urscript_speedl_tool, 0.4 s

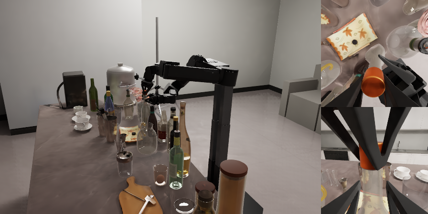R -110 646 1926, -88 -11 -46, -47 0 88, 41. L -106 593 1924, -22 97 3, 33 5 94, 30. Camera 887, 0 34 94, 100 0 0

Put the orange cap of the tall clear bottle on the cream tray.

speedl(in_tool([0.000, 0.000, -0.001, 0.00, 0.00, 0.00]), a=5) # right
rq_move(225) # right
speedl(in_tool([0.011, -0.002, -0.040, 0.01, 0.00, -0.02]), a=5) # left
rq_move(220) # left
